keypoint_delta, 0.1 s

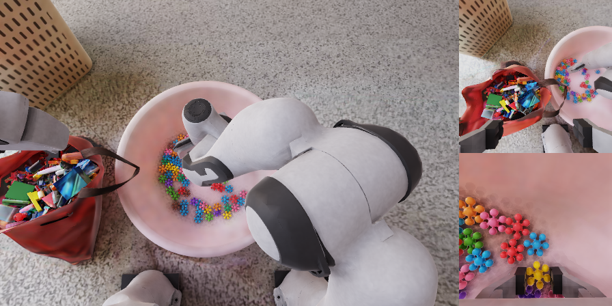R -75 855 270, 1 100 0, 89 -1 46, 25. L -354 430 133, -2 100 -1, 100 2 1, 77. Camera 871, 0 96 27, 100 0 0

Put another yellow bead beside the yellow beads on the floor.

R504455493511501508501498503 L500500500
